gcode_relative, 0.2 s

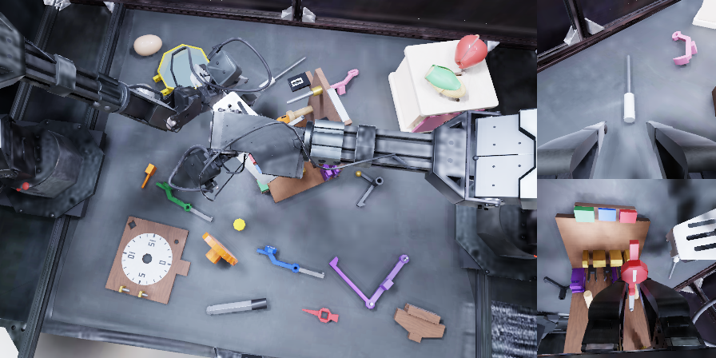R 85 22 119, 31 -14 -94, 76 63 16, 7. L 227 79 35, 62 -58 -53, -70 -71 -3, 38. Camera -128 -18 718, 23 4 -97, 13 -99 -1

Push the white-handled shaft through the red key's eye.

T1 G91 G1 X9.4 Y-3.8 Z-12.2 A-1.0 B2.8 C-4.0 S0.0
T2 G91 G1 X0.0 Y0.0 Z0.0 A-0.1 B0.1 C-0.1 S39.2
